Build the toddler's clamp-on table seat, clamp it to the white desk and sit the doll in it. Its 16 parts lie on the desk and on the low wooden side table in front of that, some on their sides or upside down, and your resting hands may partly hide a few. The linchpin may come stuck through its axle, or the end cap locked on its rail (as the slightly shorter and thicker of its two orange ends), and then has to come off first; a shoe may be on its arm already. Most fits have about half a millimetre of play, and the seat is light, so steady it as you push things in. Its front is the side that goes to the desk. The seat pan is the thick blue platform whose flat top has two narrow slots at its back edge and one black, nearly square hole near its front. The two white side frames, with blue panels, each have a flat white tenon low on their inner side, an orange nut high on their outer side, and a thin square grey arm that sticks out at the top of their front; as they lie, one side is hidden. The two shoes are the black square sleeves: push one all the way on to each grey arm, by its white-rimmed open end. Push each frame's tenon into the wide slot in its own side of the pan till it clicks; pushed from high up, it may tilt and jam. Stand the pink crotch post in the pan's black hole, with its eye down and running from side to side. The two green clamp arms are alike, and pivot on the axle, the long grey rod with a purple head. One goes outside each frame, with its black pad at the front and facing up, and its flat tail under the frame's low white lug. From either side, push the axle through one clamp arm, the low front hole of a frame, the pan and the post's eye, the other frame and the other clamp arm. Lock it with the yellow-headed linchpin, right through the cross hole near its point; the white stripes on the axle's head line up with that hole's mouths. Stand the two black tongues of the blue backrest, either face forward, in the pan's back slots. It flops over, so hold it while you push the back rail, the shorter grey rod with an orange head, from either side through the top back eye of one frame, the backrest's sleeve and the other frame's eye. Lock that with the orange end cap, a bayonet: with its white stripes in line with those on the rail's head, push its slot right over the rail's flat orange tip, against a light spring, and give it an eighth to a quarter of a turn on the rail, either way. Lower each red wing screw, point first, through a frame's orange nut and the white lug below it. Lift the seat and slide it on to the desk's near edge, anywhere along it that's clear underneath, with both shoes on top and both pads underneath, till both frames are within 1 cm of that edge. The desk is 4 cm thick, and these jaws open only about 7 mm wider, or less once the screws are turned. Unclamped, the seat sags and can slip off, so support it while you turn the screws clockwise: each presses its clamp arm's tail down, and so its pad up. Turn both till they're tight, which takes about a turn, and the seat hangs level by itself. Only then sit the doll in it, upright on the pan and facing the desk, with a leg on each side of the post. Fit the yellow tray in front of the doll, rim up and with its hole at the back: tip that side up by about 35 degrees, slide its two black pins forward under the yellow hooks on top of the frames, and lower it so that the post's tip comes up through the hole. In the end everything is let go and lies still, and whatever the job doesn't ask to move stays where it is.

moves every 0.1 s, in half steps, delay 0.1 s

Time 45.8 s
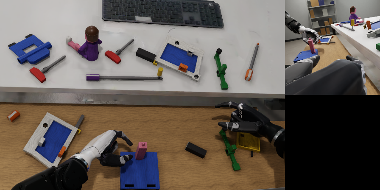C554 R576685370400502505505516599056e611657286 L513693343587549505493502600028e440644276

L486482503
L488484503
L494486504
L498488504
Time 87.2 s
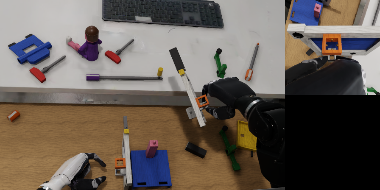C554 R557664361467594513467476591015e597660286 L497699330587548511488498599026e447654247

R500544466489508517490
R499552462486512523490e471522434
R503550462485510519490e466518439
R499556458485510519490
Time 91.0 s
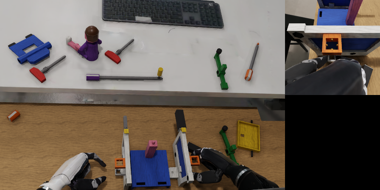C554 R555703336430571496493499600015e589667252 L497699330587548511488498599026e447654247

hold
hold
hold
hold
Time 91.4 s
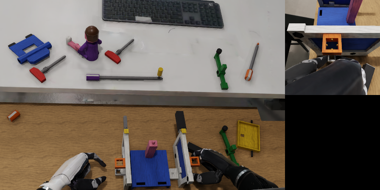C554 R555704335430571496493500600015e589667252 L497699330587548511488498599026e447654247

R500500500
R498498500500498500490
R492496501
R490498501
R486498499
R484500499
R482500499
R482500499
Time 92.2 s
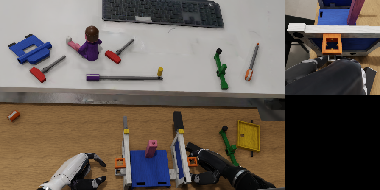C554 R553704335429571495493500600015e588667251 L497699330587548511488498599026e447654247

R484498499
R490498501
R496500502
hold
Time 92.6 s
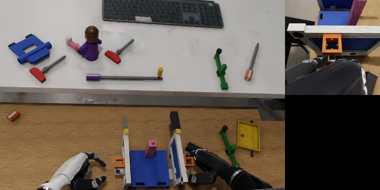C554 R551704335429571495493500600015e587667251 L497699330587548511488498599026e447654247

hold
R498498502
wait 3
R500500500502500500514
R500498500502500500510
R500500500500502500505
hold
hold
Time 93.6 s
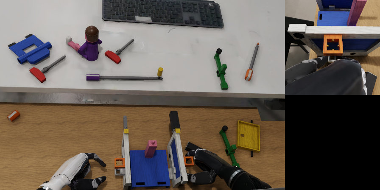C554 R551704335429571495493500600016e586667251 L497699330587548511488498599026e447654247

hold
R504498500500500500513
R508496501500500500513
R516488501500500500508
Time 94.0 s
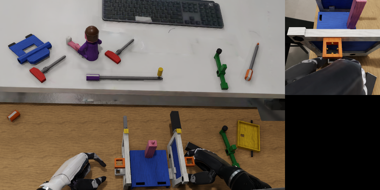C554 R551704335429571496493499600022e586667251 L497699330587548511488498599026e447654247

R524482502
R538468501
R548458501
R536472503
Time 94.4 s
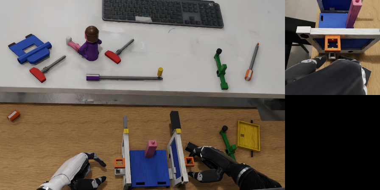C554 R555699335429570496493499600025e589667251 L497699330587548511488498599026e447654247

R518492501
hold
hold
hold
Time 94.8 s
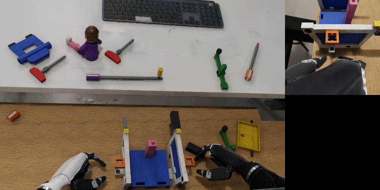C554 R559697336430571497494499600025e591667252 L497699330587548511488498599026e447654247

hold
hold
hold
R494512498498500500507 L510506503497502510507
R488524495498500500507 L516512505497504520507
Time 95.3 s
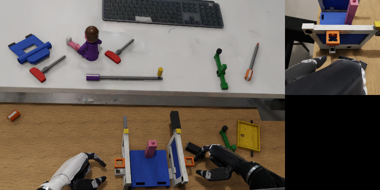C554 R559697335429571496493499600026e591667252 L497699330586549511488499599027e447654247

R486526493498500500505 L520510505499506520505
R488520493 L516504505499504512500
R490518495 L514504503499502510500
R494518496 L512508501497502512500
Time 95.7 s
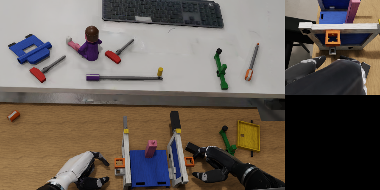C554 R557700335429570495494500600029e590667252 L499701331580559508490499600029e447655249

R492520493 L514508501497504512500
R494520494 L514506503499504510500
R492518493 L514504503499502510500
R494516496 L512506501497502510500
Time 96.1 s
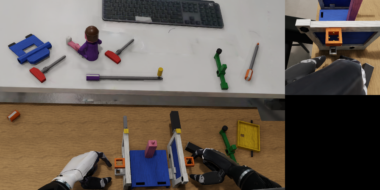C554 R556703335429570496494500600029e590667251 L501703331575566507492499600029e448655250

R496512496 L510502501
R498508498 L506500500
R500506498
R500504498
